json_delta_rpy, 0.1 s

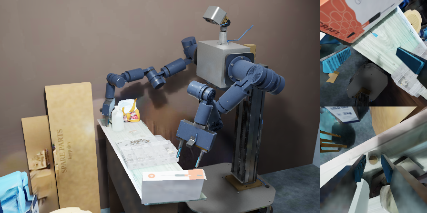R 595 -363 24, 13 -7 -99, -42 -91 0, 29. L 390 426 132, 30 -1 -95, 62 -75 20, 92. Camera 952 1616 860, -32 -88 -34, -94 34 0

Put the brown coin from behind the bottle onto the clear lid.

{"right": {"position": {"x": -1.2, "y": -1.5, "z": -0.4}, "grip": 0.33}}
